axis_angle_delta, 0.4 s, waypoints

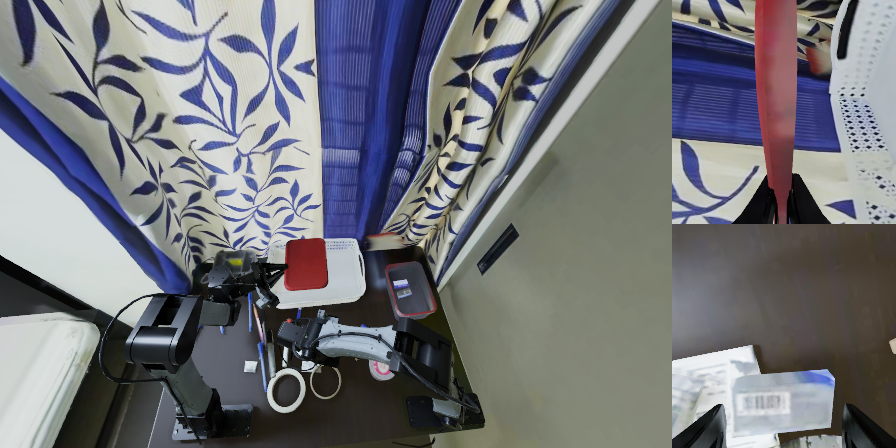R 153 16 29, 12 -5 -99, -24 -97 2, 58. L 376 134 162, 41 -91 -1, -2 0 -100, 9. Camera -47 -14 901, 63 -2 -78, -4 -100 0

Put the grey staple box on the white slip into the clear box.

right position: 0.4 -0.1 -0.6; rotation: 0.89 0.02 0.45 0.9; gripper: 5.9
left position: 0.0 0.1 0.0; rotation: 0.19 -0.52 0.83 0.5; gripper: 0.0
